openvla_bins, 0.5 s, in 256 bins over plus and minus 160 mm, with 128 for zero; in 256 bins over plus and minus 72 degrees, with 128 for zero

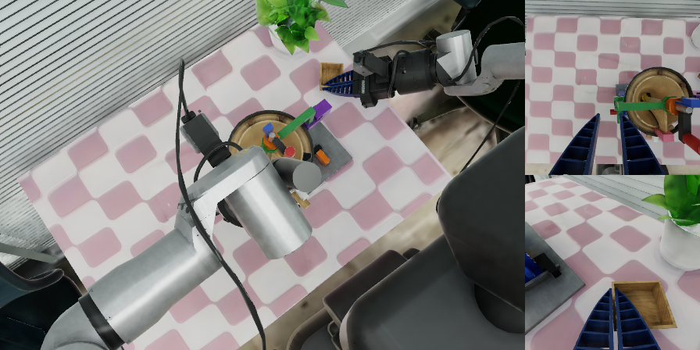R 155 -204 1168, -86 6 50, 8 -96 25, 3. L -71 0 837, -25 -11 96, 78 -61 13, 24. Camera 1120, 0 -25 -97

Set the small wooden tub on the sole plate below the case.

162 197 97 129 122 104 0 128 128 128 128 128 128 60
